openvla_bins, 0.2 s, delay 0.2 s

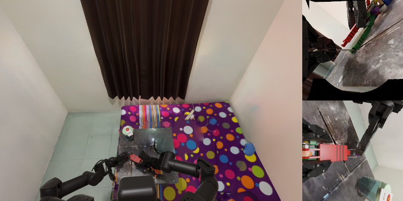R -110 492 1274, -64 21 74, 45 -68 58, 48. L -208 443 1286, 64 -25 72, -73 10 68, 7. Camera 1335, 2 -65 -76

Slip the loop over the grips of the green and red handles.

127 128 128 128 127 128 10 133 128 124 138 113 141 0
